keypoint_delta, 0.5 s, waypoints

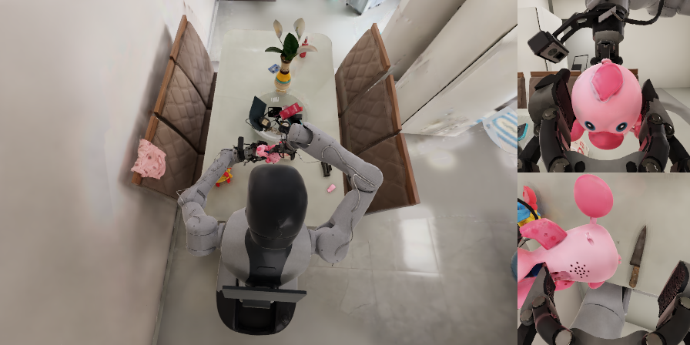R 132 1042 477, -29 96 4, 96 29 -6, 119. L 50 997 479, 88 -47 -2, -1 2 -100, 70. Camera 1272, 1 94 34, 100 -2 0

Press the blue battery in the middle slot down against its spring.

R497489497495499499503501500 L502500499501498542500500458
